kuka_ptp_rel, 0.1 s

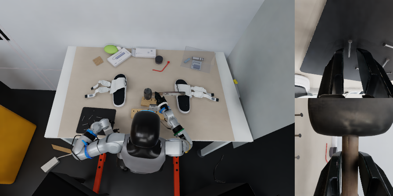R joints -28 -31 32 -10 -55 8 11, 369 -34 107, 85 53 -7, 6 3 100, 20. L joints 28 65 16 -39 55 -31 -71, 158 269 15, 29 20 -94, -54 84 1, 16. Camera -175 -16 1037, 48 3 -88, 10 -99 2

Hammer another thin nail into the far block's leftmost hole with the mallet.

R: GRIP(0.0)
L: PTP_REL {A1 0.04, A2 0.12, A3 0.16, A4 -0.02, A5 -0.21, A6 -0.02, A7 -0.05}
L: GRIP(16.0)
